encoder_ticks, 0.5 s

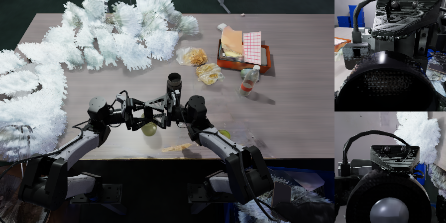R joints 23 73 35 40 -59 92, 251 16 262, 14 99 0, -2 1 -100, 94. L joints -15 71 32 37 65 1, 251 19 253, 15 -99 -1, -99 -15 2, 68. Camera -171 -45 912, 54 -1 -84, -1 -100 1
2312,2884,2443,2500,1373,3099,94,1874,2852,2412,2468,2789,2056,68

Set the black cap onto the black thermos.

2312,2885,2443,2493,1378,3092,94,1874,2852,2412,2468,2789,2056,27
